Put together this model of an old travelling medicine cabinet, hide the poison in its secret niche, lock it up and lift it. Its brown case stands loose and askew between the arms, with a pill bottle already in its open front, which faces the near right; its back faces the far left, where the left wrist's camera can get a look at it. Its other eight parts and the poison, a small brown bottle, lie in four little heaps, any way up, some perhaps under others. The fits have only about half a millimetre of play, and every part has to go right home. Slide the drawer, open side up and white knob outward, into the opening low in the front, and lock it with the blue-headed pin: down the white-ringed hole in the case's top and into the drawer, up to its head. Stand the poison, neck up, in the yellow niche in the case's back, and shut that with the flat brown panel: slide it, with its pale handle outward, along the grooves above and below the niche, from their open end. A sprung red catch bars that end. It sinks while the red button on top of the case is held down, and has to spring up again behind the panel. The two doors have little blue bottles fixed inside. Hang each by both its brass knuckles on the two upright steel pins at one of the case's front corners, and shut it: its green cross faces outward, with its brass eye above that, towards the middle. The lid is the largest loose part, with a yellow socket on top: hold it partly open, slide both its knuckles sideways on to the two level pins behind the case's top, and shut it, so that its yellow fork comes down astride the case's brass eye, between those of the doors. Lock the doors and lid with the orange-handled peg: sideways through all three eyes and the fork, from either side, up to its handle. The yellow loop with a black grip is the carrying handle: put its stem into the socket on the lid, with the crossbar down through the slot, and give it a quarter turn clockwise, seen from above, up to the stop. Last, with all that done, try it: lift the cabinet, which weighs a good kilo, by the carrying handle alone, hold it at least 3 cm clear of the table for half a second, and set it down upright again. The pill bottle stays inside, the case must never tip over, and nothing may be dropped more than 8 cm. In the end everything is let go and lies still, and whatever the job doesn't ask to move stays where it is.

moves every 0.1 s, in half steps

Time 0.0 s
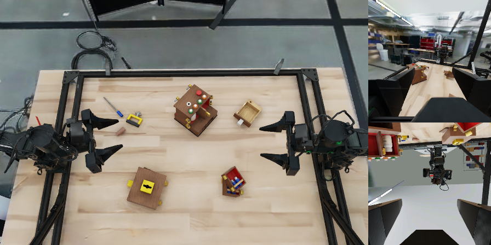C565 R557710332401510508492495400080 L455701336597496525525491404080

R497508507506494488460
R495514514513490476460
R494518518515486470469
R494520520517484469488
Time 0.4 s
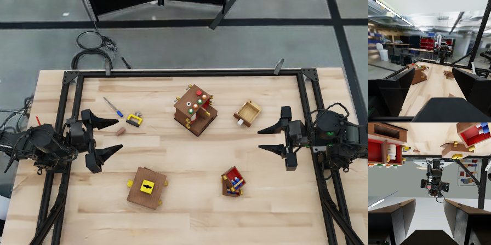C565 R556713336403525503498504400039 L455701336597496525525491404080

R493520522517484467500
R492520520517484467500
R492520520517484467500
R494522520517484467500
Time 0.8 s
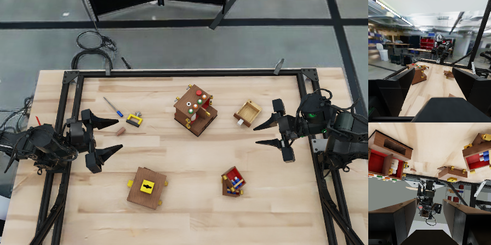C565 R555717340412547497511515402037 L455701336597496525525491404080

R495520522517484467500
R495520524517484467500
R495520522517484467500
R495520522519484467500
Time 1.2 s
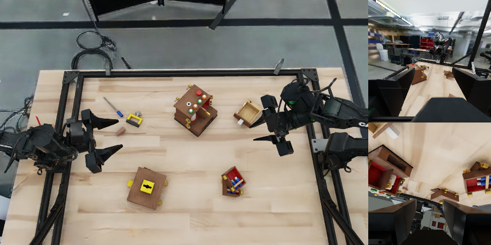C565 R554722344426567494527521406037 L455701336597496525525491404080

R493520524519486467500
R495520522517484467500
R495518522517484467500
R495520524517484467500
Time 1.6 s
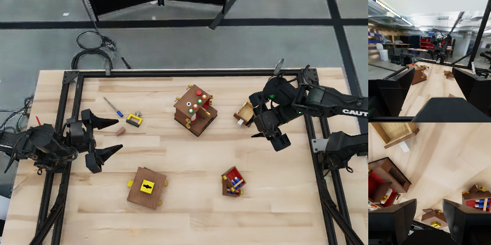C565 R553726349444583496542524412037 L455701336597496525525491404080

R495520524519486467500
R496518526519486467500
R495520522517484467500
R495520524517484467500
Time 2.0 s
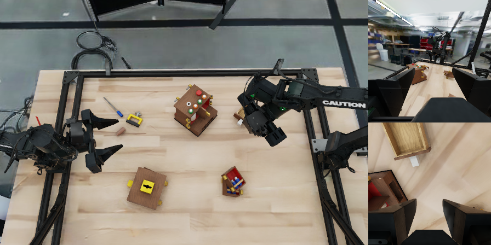C565 R553730353465594502556522420037 L455701336597496525525491404080

R495518524517484467500
R498518525519486467500
R498520525519486467500
R495520524517486467500
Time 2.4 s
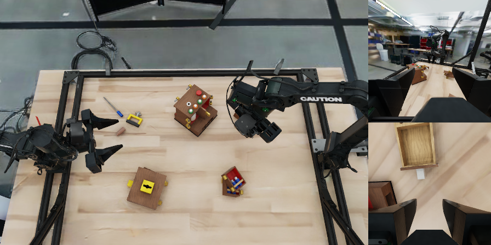C565 R552734358487599511569517430037 L455701336597496525525491404080

R496522526517484467500
R496524526517484467500
R497516515511490479500
R498516509504496493500
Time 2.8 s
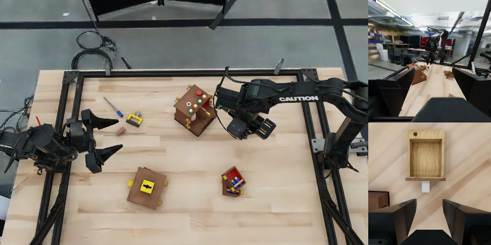C565 R551738362503598520577510438037 L455701336597496525525491404080

R499520504
R501522504501500498500
R501518504
R500514502
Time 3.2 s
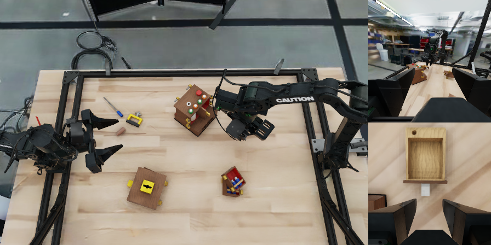C565 R551742363504598520577510437037 L455701336597496525525491404080

R499510504500498498500
R501510504
R500510502
R500512502501500498500
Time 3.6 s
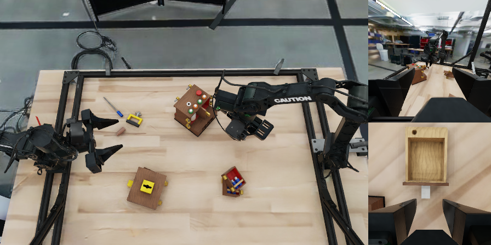C565 R551744364505598520578509438037 L455701336597496525525491404080

R500510502
R500504502
hold
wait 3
R497512505500500502500
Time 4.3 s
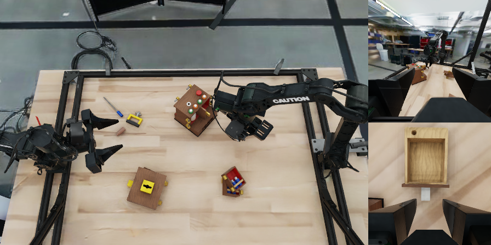C565 R551745364505598520578509438037 L455701336597496525525491404080

R494524512499502504500
R494526512
R496524509
R499518502
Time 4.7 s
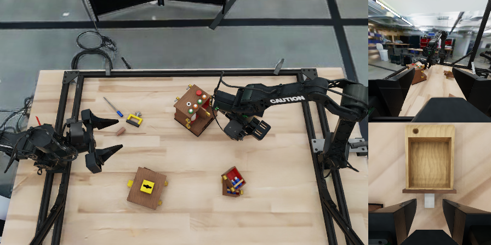C565 R551750366504598520577510437037 L455701336597496525525491404080

R500514502
R500508502
R500504502
R498502500500500502463
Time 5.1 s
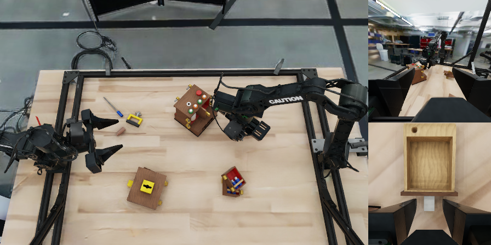C565 R551751366504598520577510437031 L455701336597496525525491404080

R498502500500500502463
R500500500500500500476
R500498500500500500488
R498498500500500500488
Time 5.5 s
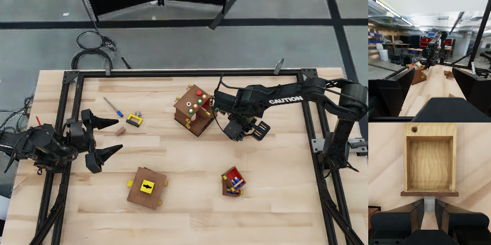C565 R551751366504598520577510437014 L455701336597496525525491404080

R500500500500500500488
R498494500
R501490498
R502476500
R500462500
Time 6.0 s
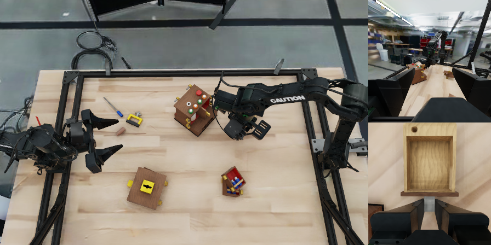C565 R551748366503598521577511437014 L455701336597496525525491404080

R500450500
R504446499
R502466500
R498488500
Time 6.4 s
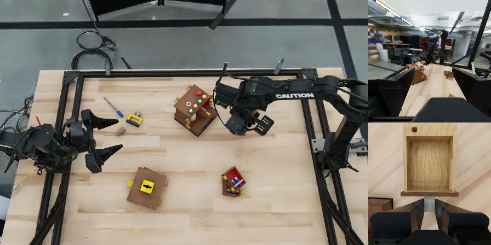C565 R551740366504598520577510437014 L455701336597496525525491404080

hold
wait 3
R499502496502492500490 L511506504496498501500
R500506492501482498490 L520510508491496504500
R500508490501478498490 L525512511489496505500
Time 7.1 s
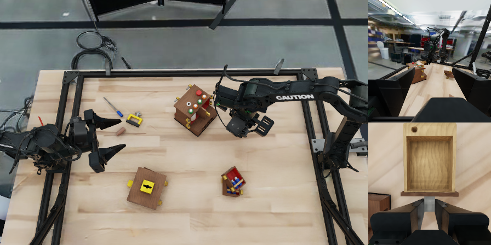C565 R551741365503598521582510443014 L457703337596498527527487404080

R499504494502486500490 L518506506493498504500
R499502494502488500490 L516508507493498504500
R499502494502488500490 L520512506491496504500
R498504492501484498490 L525516509489494505500
